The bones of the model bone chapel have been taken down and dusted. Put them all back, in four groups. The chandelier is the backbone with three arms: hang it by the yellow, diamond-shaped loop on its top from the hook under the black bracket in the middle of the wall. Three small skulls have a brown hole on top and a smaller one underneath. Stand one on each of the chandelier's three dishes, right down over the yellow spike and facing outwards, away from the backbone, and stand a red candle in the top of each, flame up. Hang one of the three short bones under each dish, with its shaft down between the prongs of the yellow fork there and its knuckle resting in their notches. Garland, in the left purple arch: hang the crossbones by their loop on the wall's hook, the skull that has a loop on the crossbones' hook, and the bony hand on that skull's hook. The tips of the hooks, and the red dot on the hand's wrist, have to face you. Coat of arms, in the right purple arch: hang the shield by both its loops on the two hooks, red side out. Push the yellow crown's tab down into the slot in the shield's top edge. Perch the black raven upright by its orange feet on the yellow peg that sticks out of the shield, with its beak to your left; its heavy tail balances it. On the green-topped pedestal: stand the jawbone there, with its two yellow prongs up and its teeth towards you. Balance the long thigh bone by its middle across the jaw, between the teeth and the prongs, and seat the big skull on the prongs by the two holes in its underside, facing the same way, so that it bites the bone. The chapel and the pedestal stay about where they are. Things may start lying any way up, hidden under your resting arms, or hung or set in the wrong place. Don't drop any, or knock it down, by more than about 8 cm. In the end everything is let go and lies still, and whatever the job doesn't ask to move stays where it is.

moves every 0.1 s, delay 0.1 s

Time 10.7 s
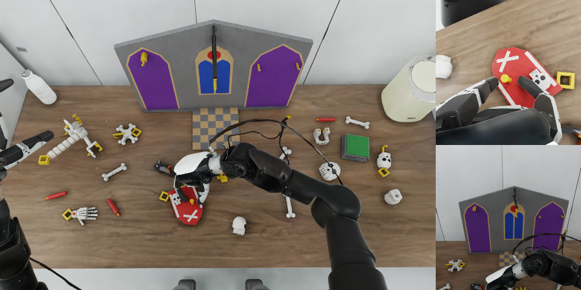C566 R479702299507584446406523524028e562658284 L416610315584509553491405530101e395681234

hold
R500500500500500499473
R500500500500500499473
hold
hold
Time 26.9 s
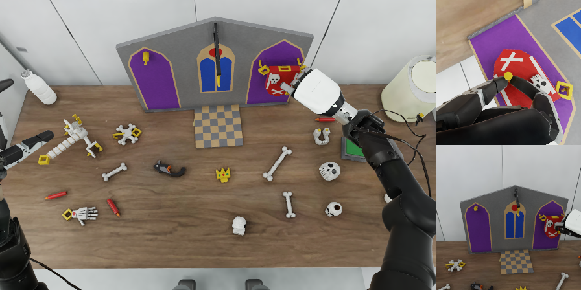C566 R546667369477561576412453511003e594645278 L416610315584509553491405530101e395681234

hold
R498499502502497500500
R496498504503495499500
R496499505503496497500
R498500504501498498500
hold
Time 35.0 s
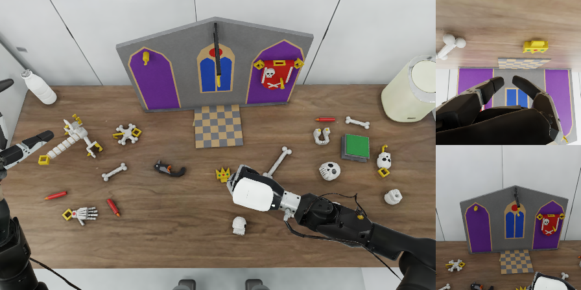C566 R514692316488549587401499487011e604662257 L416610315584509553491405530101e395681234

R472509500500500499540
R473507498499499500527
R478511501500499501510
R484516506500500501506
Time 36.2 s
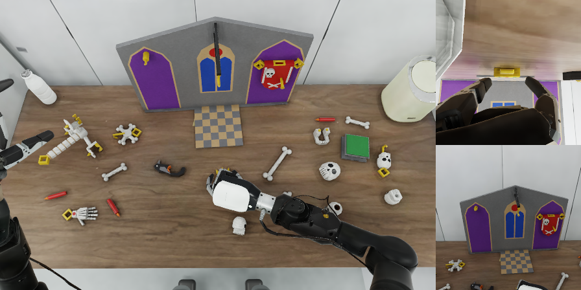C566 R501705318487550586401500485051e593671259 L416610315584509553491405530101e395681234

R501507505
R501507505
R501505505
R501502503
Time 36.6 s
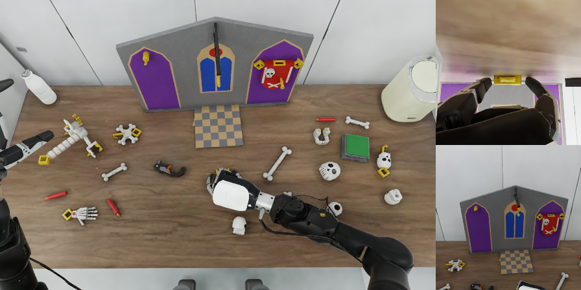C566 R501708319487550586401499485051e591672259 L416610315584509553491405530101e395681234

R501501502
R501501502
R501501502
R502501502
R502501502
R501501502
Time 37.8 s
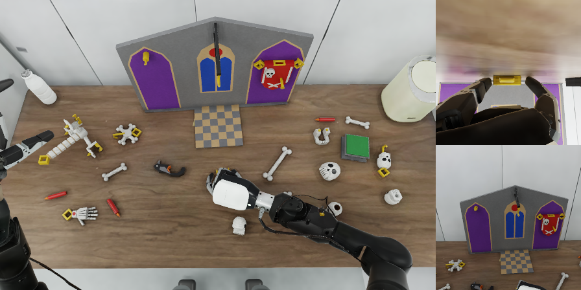C566 R500708319486549586401499485039e591673259 L416610315584509553491405530101e395681234

R501501500500500499466
R500500499500500500467
R500500500500500500467
R500500500500500500467
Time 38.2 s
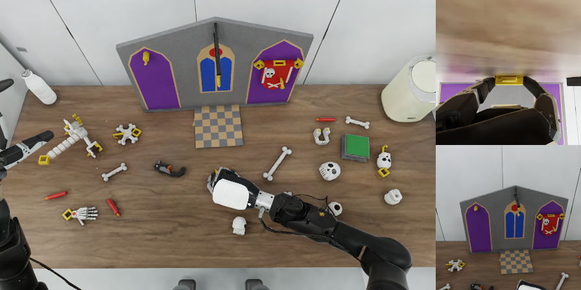C566 R501708319487549586401499485039e591672259 L416610315584509553491405530101e396681233

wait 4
R500488500 L510511501497503501460
R500477500 L519523501494506502460
R500476500 L519524502494506502460
R501475494498499505490 L520527502493506502477
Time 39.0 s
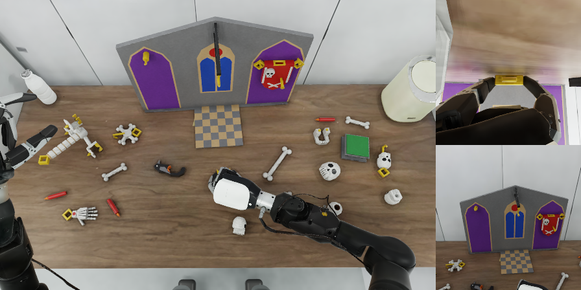C566 R502705319489551586401501487039e593671259 L420615316586513549494407535049e396681232

R504477487494499508490 L522529503492506502489
R507479482493500510490 L525533504491507502500
R508481482492500510490 L526533503491508503500
R507485482491500511490 L526533502491508503500
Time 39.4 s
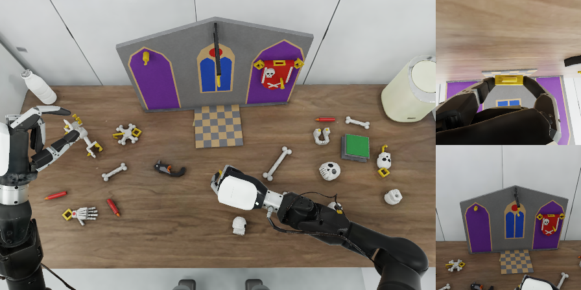C566 R504698314484557580401489488039e598669257 L429625316590520539501411545036e398683230

R507485484491501511490 L525532502492507503500
R506486485491501510490 L525533503492507502500
R504486486491501510490 L526534502491508502500
R503487488491501510490 L526534502491508502500
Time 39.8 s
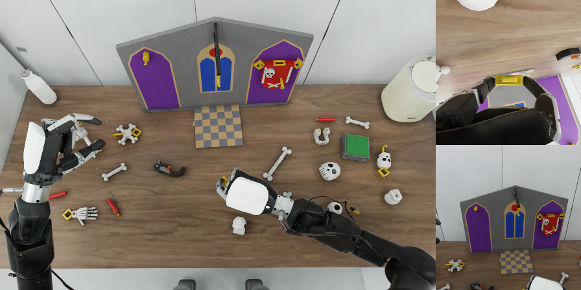C566 R507694309478565572403476492039e602668252 L438636317592527528508416553036e400685229

R502488488490501510490 L525533502491507503500
R502488489490501510490 L526532502491507502500
R502489490491501510490 L525531502492508502500
R501489491491501510490 L525532502492508502500
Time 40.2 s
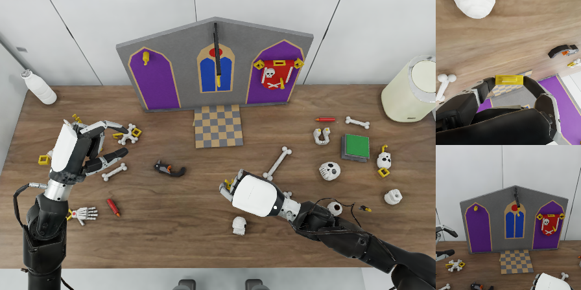C566 R508691305471572563407464498039e605668249 L448648318593532516517422561036e402686230

R500490492490502510490 L525532502491507503500
R500490493490502509490 L526531502492507503500
R499490494490502509490 L527530502492508502500
R499491495490502509490 L526531502491508502500
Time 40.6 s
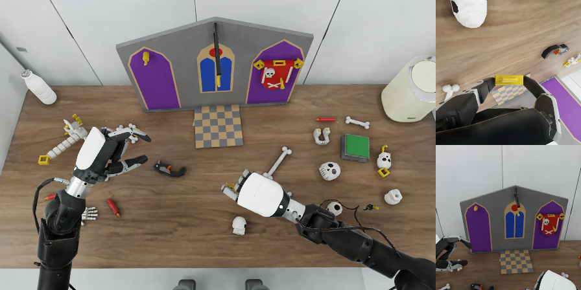C566 R509689303464577553412454507039e606668247 L457659318593537503525430567036e404688231

R500491496490502509490 L526531502492508503500
R499491496490502509490 L526531501492507503500
R498491496490502509490 L527531501492507502500
R498492496491501509490 L524528501492507502500
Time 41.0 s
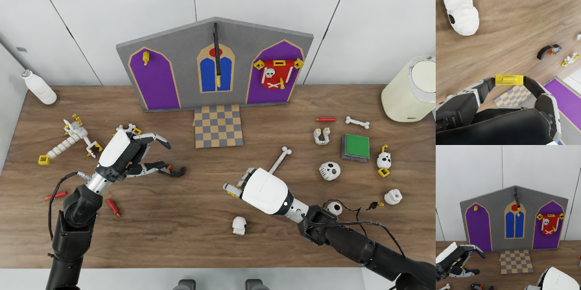C566 R509687302457580542418446517039e606669245 L466671319591540491534438571036e407688234

R497491497489502510490 L523526501493507502500e505499511
R497491498486503512490 L522524501494507502500
R496490499485503513490 L514515501496504501500
R495490500485503513490 L506505501
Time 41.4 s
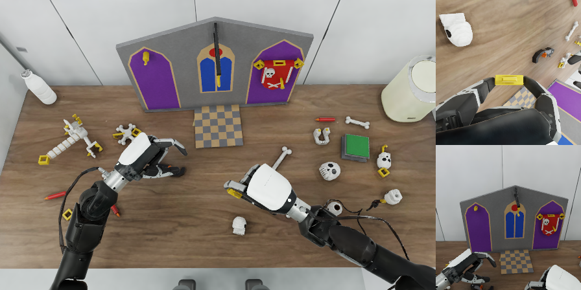C566 R508685301446579529427439531039e605670243 L473680319589541480541445573036e409689237

R495491501485503513490e492511493
R495491502485503513490e491512493
R494491502485503513490
R495492503485504513490
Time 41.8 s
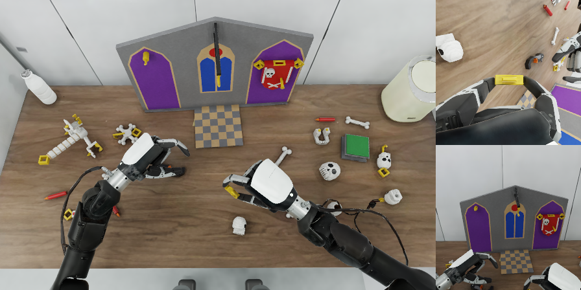C566 R507682301434574514438436546039e603674241 L474680319589540480541445573036e410689238

R495492504485504513490
R495492505485504513490
R494493506485504513490
R494493506485504513490 Le495497501
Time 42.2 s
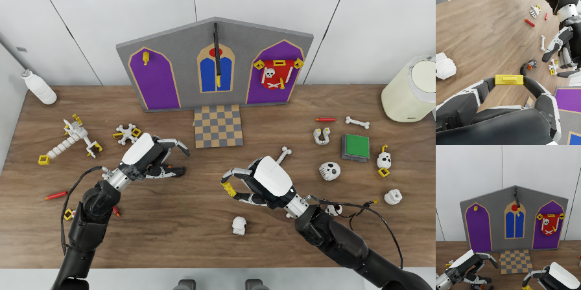C566 R505679302423563502451438562039e600677240 L474680319589540480541445573036e410689238

R494493507484503513490 Le494496501
R495493508484503513490
R495493509485504513490
R495494508485504513490
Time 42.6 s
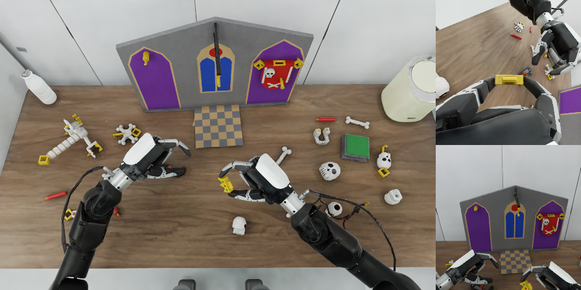C566 R503677305413548493464446576039e596680239 L474680319589540480541445573036e409688238

R494495508485504513490
R494495509485504513490
R495494509485504513490
R495494509485504513490
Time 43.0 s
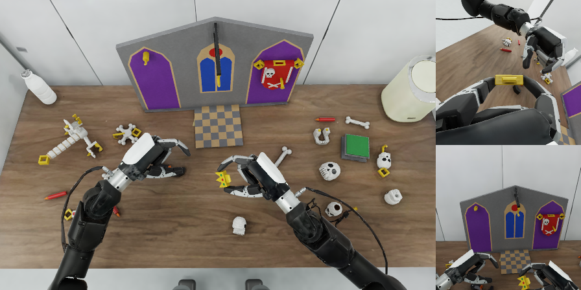C566 R501675307405530488476458588039e591684238 L474680319589540480541445573036e409688238

R495495510485504513490
R495496510484504513490
R494497510484504513490
R494497509485503513490
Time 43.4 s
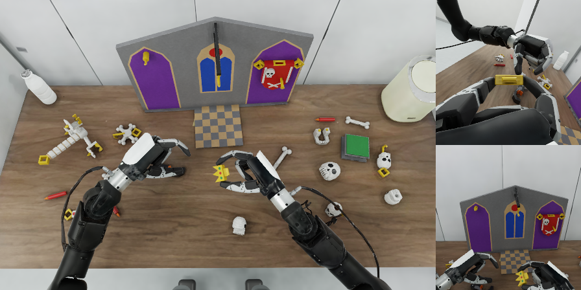C566 R500674311401511488485475596039e586687237 L474680319589540480541445573036e408688238

R494497510485504513490 Le495497501
R495499510484504512490e490503503 Le495496501
R495499510484504513490e493501505
R495501509485504511490
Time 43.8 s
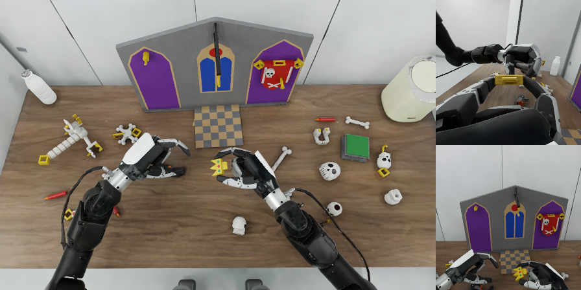C566 R499674314401490493493494600039e580690237 L474680319589540480541445573036e408687238

R494501508485503511490
R493501507484503512490e491502505
R494501508484504512490e494500506
R494505508485503510490
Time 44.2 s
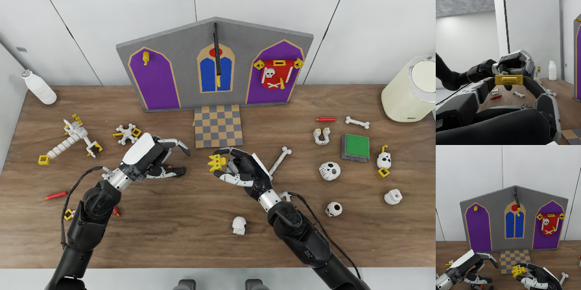C566 R497675317404473502497516599039e577691238 L474680319589540480541445573036e407687238

R492504506485502511490
R491504505484502511490
R492505504483503511490e493500506
R492506503483503511490e497498508
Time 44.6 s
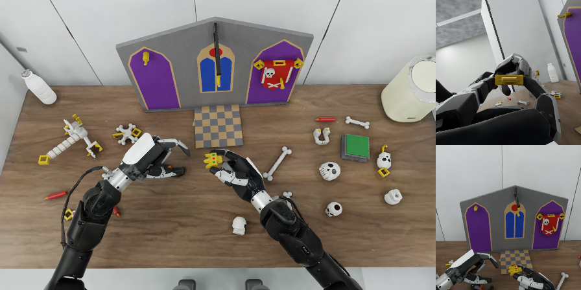C566 R495677319410458512496537593039e573692238 L474680319589540480541445573036e407687238

R490509501484501509490
R489507501484501509490
R488506499483501510490 Le495497501
R488506498483501510490e495499506 Le495496502
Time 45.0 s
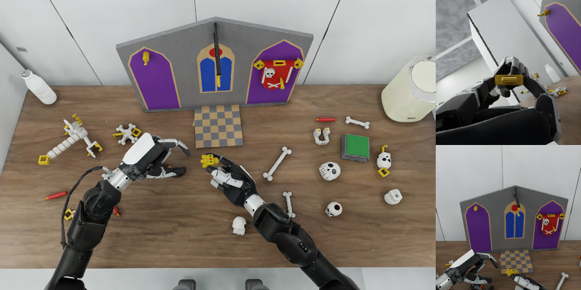C566 R491681319416451524491556582039e571692239 L474680319590540480541445573036e407687238

R493504498490500507490e506495510
R493504497493499503490
R493503497493499503490
R492502497492500504490e503496509
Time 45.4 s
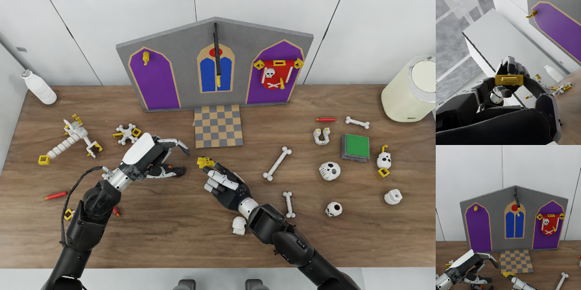C566 R489683318420448532487566574039e571692241 L474680319589540480541445573036e406686238

R493501497493500504490e506494512
R492502496494498503490
R493502496494498503490
R494501497495499503490
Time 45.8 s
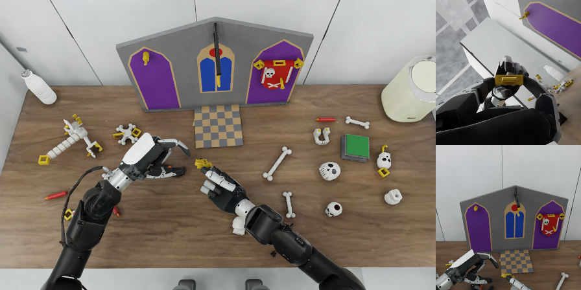C566 R488684318424447537482572567039e571691243 L474680319589540480541445573036e406686238

R495500498497500501490e501497506
R496499498e502497506
R497499498
R498499498
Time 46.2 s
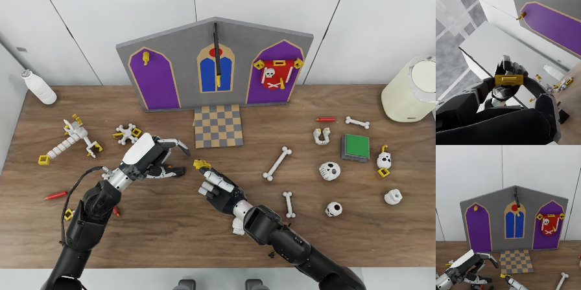C566 R487685318425447539482573566039e571690244 L474680319589540480541445573036e406686238

R498499498
R498499499
hold
hold
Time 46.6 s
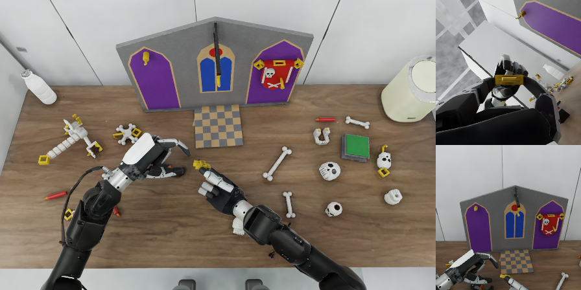C566 R486685318424447539482574565039e571690244 L474680319589540480541445573036e407686239

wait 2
L511503502499501500500
L519506504498502500500
L517505503
L516505500
L514506498
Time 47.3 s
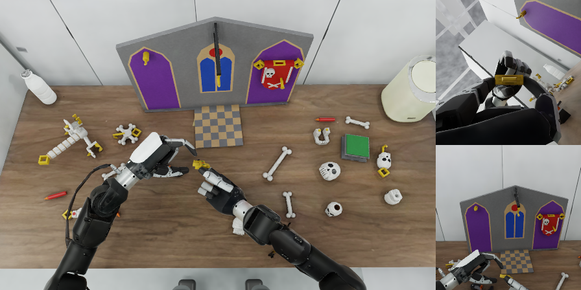C566 R486685318424447539482574565039e571690244 L479681320589540478543446573036e409687240

L514506498
L512505497
L509504498
L508504498
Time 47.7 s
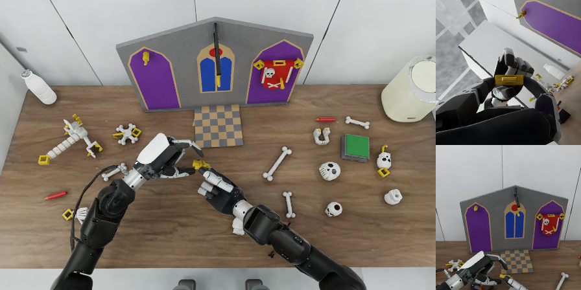C566 R486685318424447539482574565039e571690244 L483683319589540478543446573036e411688241

L508504497
L509505497
L508504498
L506503498
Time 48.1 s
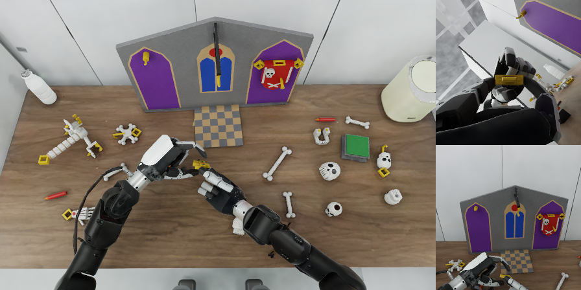C566 R486685318424447539482574565039e571690244 L485684319589540478543446573036e413689241

L503502499
L501502499
hold
hold
L501501499499500500467
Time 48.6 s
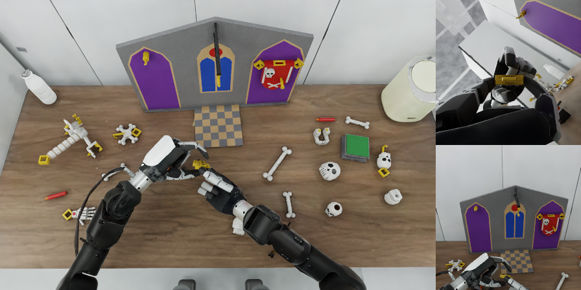C566 R486685318424447539482574565039e571690245 L486684319589540478542447573036e414689240

L501501499499500500467
L501500500500500499492
L500500500500500499492
L500499500500500500492
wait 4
R500500500500500500517
R500500500500500500517
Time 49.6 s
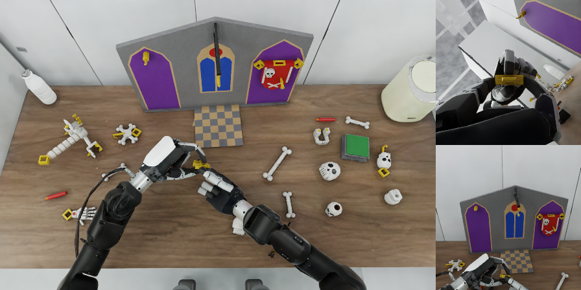C566 R486685318424447539482574565039e571690245 L486685319589540478542447574013e414690240

R500500500500500500515
R500500500500500500505
hold
hold
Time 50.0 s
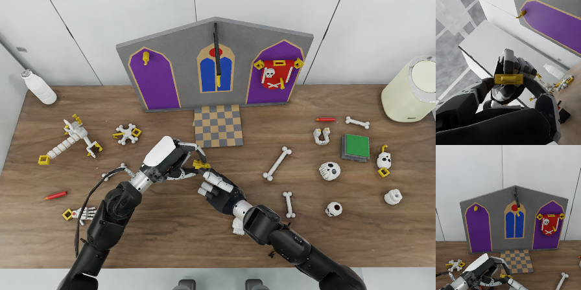C566 R486685317424447539482574565042e572690245 L486685319589540478542447573013e414690240

hold
R506496507
R512492514
R517489520
R520487524
R523487517499505504500e516491508 L499496491500497495492
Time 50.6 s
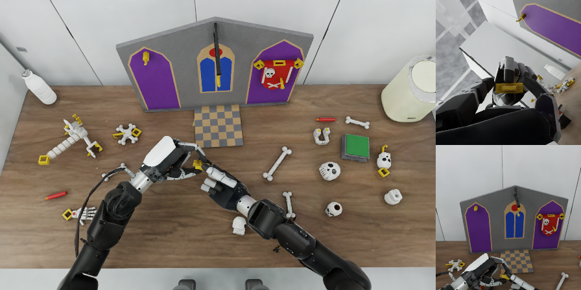C566 R490681322424447538480574564042e575688247 L486685319589540478542447573013e414690238

R525489509496509508500e512498495 L497491483501494490492
R524491499494511511500 L498489479501491486492
R520492491493511513500 L499490480500489485492
R519495489492511513500 L502492486500487485492
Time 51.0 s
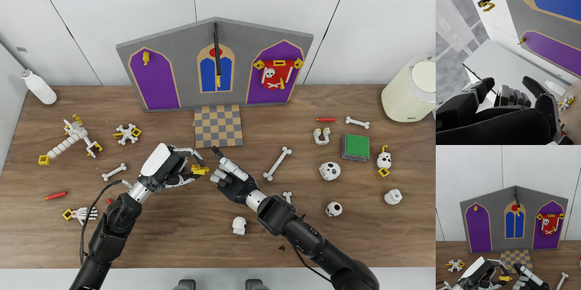C566 R498677323437441550479575563042e577688245 L485680313596527488526441576013e418694230

R518495489491511513500 L503493492500487486492
R516496491493510511500 L506495499499487486492
R513496492495508509500 L508497505499487486492
R508499495497505505500 L511499508499488487492
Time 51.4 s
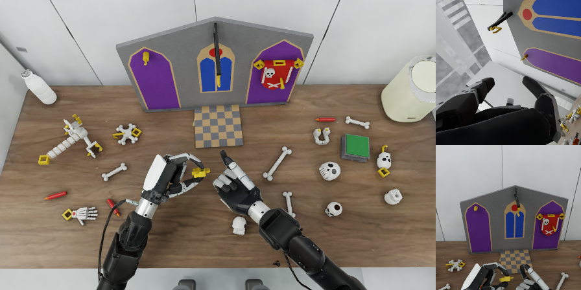C566 R504675320452438562475577559042e575692237 L487678312599510505502438578013e429699220

R504500498498502502500e491506489 L512501508499490490492
R502501500e492505492 L511502507499492492492
R502501501 L508501504500496495492
R502501501 L507500504500497496492
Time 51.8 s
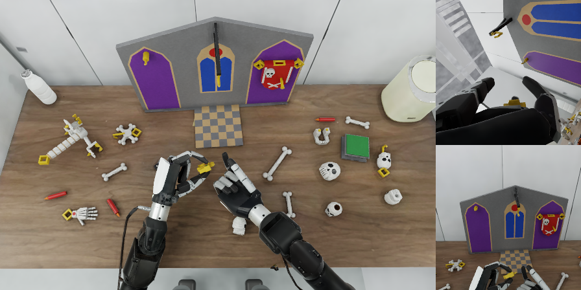C566 R504675319454438563474578558042e572693234 L491678315599499516487439578013e439701218

R502501501 L506500505500497497492
L506500505500497497492
L507500505500497497492
L507500505500497497492
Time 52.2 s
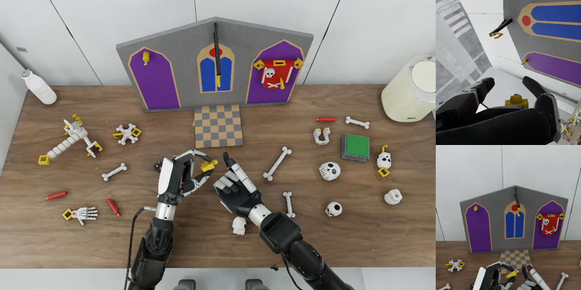C566 R505675319454438563475578558042e572694234 L492679317598496520482440578013e443701218

L506499503500498498492
L504499501
hold
hold
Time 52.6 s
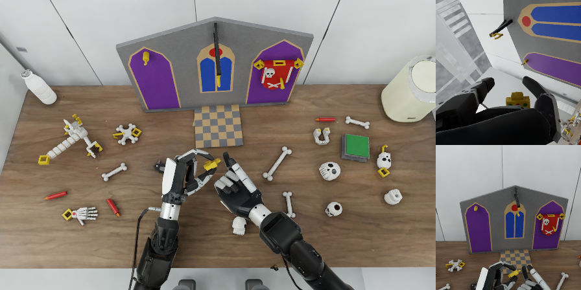C566 R505675319454438564475578558042e572694233 L494679317598495521480441578013e446701218

hold
R499508488500501500513
R498515477500501501513
R498514480499501502508
R489512487
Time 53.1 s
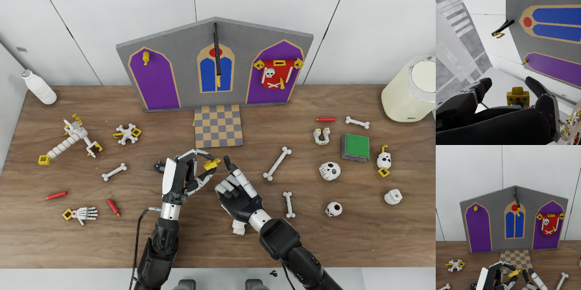C566 R505679315456437564476577559051e571695229 L494679318597495522479441578013e446701218

R484508494
R485505496
R487503501e483504499
R488500505e482503502
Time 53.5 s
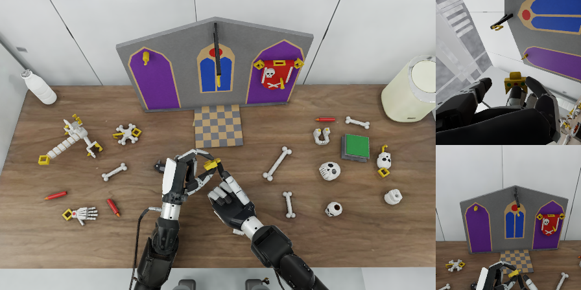C566 R500680313456437563475577559051e567696226 L494679318597495522479440578013e446701218

R487499506
R490498506
R492498505
R492498505
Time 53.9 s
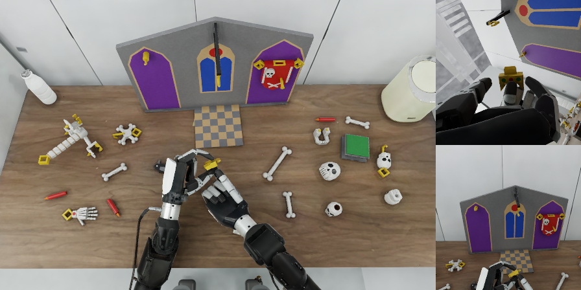C566 R496680315456437564475577558051e562697227 L494679318597495522479440578013e446701218

R492499504
R492499504
R494498504
R496499503
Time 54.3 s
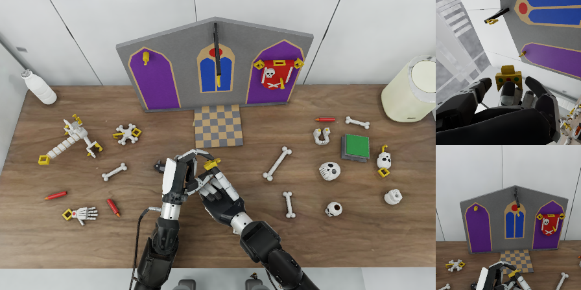C566 R494679316456437564475577559051e560697228 L494679318597495522479440578013e446701218

R499499502
hold
hold
R500500501499500500460
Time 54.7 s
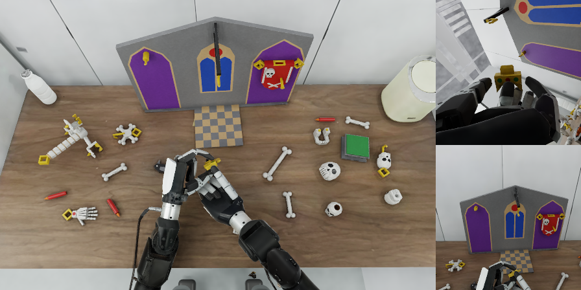C566 R494679316456437564475577559051e560697229 L494679318597495522479440578013e446701218

R499500501499500500460
R500500501500500500467
R500500500500500500467
R500500500500500500467
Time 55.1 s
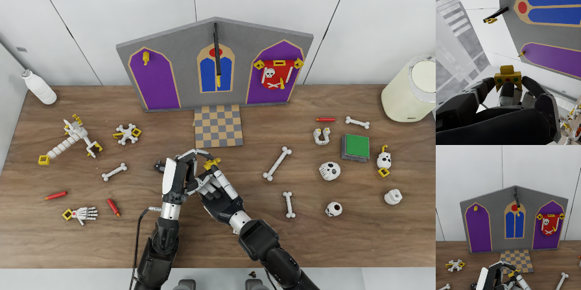C566 R494679316456437564475577558039e560697229 L494679318597495522479440578013e446701218

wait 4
L500500500500500500526
L500500500500500500526
L500500500500500500515
L500501500500500500505
